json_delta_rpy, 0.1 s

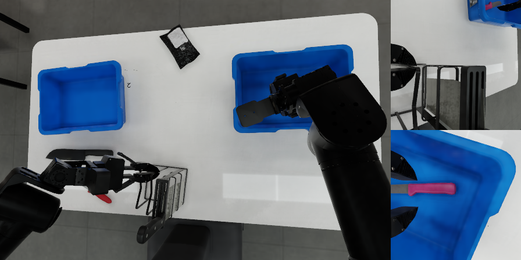R 565 -326 70, 12 -1 -99, 92 39 10, 41. L 352 27 111, -8 -69 -72, -99 10 1, 2. Camera 450 -200 702, 4 18 -98, 1 -98 -18

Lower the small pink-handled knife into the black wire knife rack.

{"right": {"position": {"x": -0.6, "y": -2.1, "z": -6.7}, "rotation": {"roll": -0.1, "pitch": 0.3, "yaw": 0.1}, "grip": 0.44}, "left": {"grip": 0.00}}
